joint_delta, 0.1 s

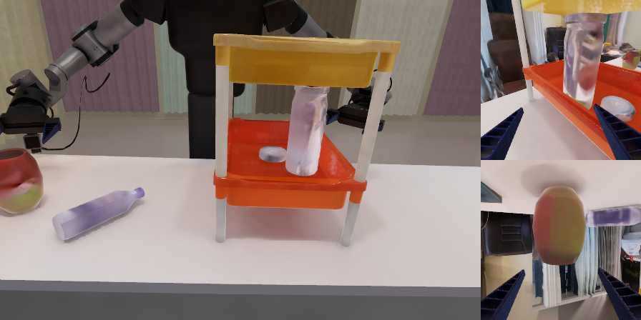R joints 7 -55 -1 -65 -160 45 -26, 406 -477 138, 89 31 -34, -34 94 -3, 103. L joints 17 52 6 -74 -18 -65 28, 335 381 184, 78 -63 -3, -63 -78 5, 100. Camera 1118 51 412, -92 4 -40, 3 100 4

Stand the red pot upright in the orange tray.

R495503509510489499505500 L500500500500500500500501
